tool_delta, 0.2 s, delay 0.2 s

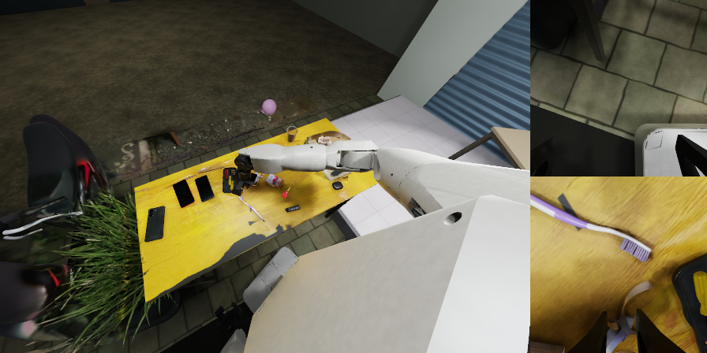R -97 744 369, -6 99 -12, -95 -2 32, 22. L -217 1199 -215, -42 82 40, 70 1 71, 89. Base. Head -45 60. Camera 825, 0 86 50, 100 -1 0

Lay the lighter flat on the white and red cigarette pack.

R502444499497500523499 L500500500500500500500 E500499
